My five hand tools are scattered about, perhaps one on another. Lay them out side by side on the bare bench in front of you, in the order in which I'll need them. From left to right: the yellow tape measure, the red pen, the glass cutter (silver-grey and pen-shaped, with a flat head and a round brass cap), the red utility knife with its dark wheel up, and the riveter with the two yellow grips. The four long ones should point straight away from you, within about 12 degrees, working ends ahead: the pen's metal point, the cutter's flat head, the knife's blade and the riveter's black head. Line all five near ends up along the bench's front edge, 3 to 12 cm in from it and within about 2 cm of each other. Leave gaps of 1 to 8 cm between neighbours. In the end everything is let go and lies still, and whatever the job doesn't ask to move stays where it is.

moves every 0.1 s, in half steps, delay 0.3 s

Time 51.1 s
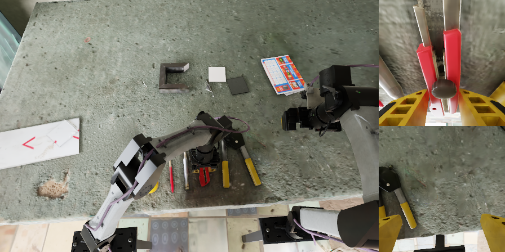C562 R584663336502596529600499497093 L508710315500596474600502507035

L509500491
L509500491
L507500493
L507500493
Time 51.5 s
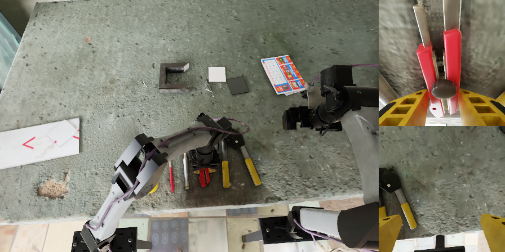C562 R585662337502595530600499497093 L508713315500597474600502507035

L507498493
L507500493
L505500493
L505498493
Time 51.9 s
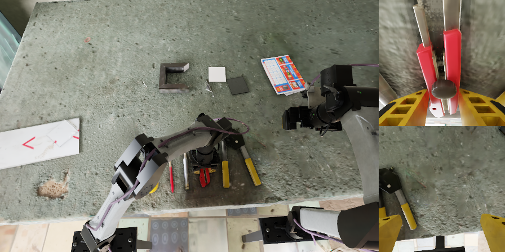C562 R585662337502595530600499497093 L508713315500597474600502508035

L503498495
L503498495
L502498497
hold
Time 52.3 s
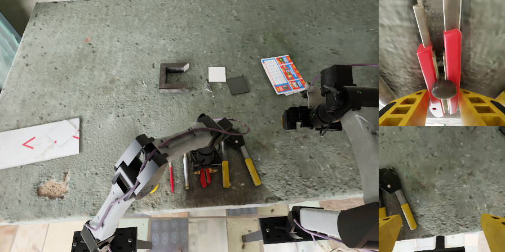C562 R585662337502595530600499497093 L509713315500597474600502508035

L494498505
L491500509
L491500509
L494500505500500500518
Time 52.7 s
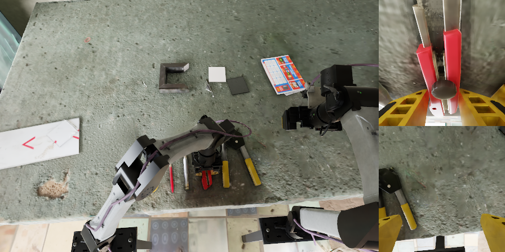C562 R585662337502595530600499497093 L510713313501596473600501507035

L494500505500500500518
L494500505500500500517
L497498505
L498498503
hold
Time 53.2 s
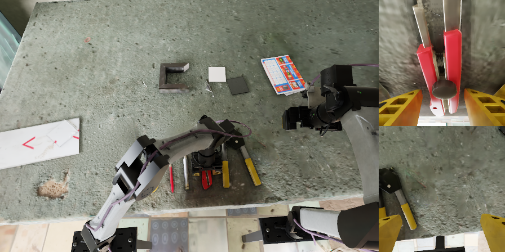C562 R585662337502595530600499497093 L510713313501596473600501506051

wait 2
L500476500
L500454500
L490410503504498501500
L484372508508498499500
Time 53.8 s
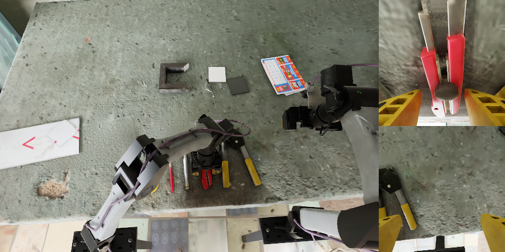C562 R585662337502595530600499497093 L509713313501596473600501507052

L446350514521496498540
L412342516533496499540
L380360518539496503523
L366384520544496507500
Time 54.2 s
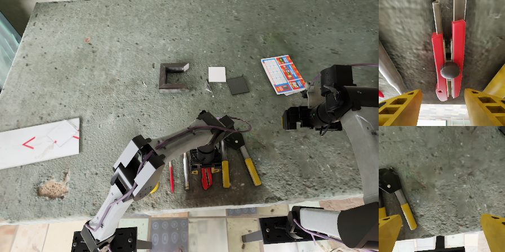C562 R585662337502595530600499497093 L508704313500596473600502507061

L380416521540498509500
L396436522537498509500
L427450524531500508500
L445460522527502507500
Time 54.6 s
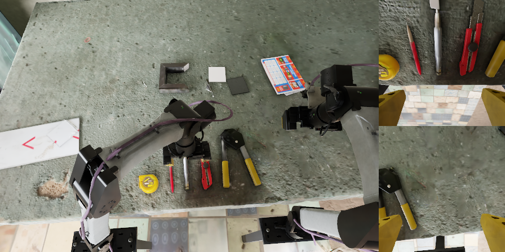C562 R585662337502595530600499497093 L491682315503599489599499511093

L469474520519502504500
L484482513515502503500
L492488511512502501500
L496488509510502500500
